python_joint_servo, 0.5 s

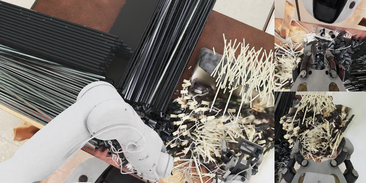R joints -89 -73 90 -126 -75 0 63, 461 -241 248, 81 13 -57, 18 -98 3, 120. L joints 160 105 -129 -97 49 -29 -11, 218 -28 93, -13 -4 -99, -28 96 0, 16. Camera 224 31 1216, 20 14 -97, 56 -83 0
right.servo_j([-1.548, -1.277, 1.568, -2.195, -1.302, 0.002, 1.094])
right.gripper.move(0.120)
left.servo_j([2.801, 1.834, -2.255, -1.689, 0.859, -0.513, -0.192])
left.gripper.move(0.016)

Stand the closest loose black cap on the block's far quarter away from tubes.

left.servo_j([2.873, 1.838, -2.243, -1.646, 0.889, -0.513, -0.214])
left.gripper.move(0.010)
